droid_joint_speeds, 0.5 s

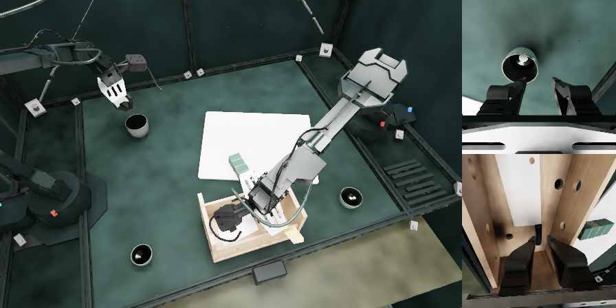R joints 25 37 -22 -10 87 19, -183 -17 46, 25 -5 -97, 96 17 24, 21. L joints 55 -10 36 -11 54 47, 234 250 96, 6 -23 -97, 97 23 1, 40. Camera -461 150 705, 56 -19 -81, -31 -95 1

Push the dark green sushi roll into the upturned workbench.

[-0.06, -0.10, -0.30, 0.03, 0.39, 0.16, 0.62, 0.00, 0.00, 0.00, 0.00, 0.00, 0.00, 0.29]
